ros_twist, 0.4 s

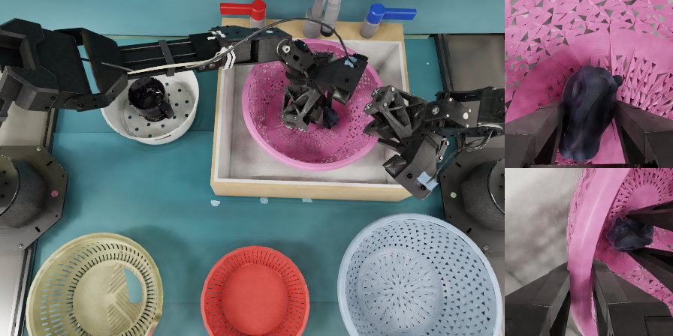R 105 -214 103, 22 41 -89, 44 77 47, 8. L 166 -144 46, -21 -53 -82, -89 46 -7, 34. Camera -129 3 677, 28 0 -96, 0 -100 0

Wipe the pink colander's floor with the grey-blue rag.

right_twist: {linear: {x: 0.000, y: 0.000, z: 0.000}, angular: {x: 0.00, y: 0.00, z: 0.00}}
right_gripper: {position: 0.000}
left_twist: {linear: {x: 0.000, y: 0.083, z: -0.007}, angular: {x: 0.53, y: 0.00, z: 0.00}}
left_gripper: {position: 0.000}
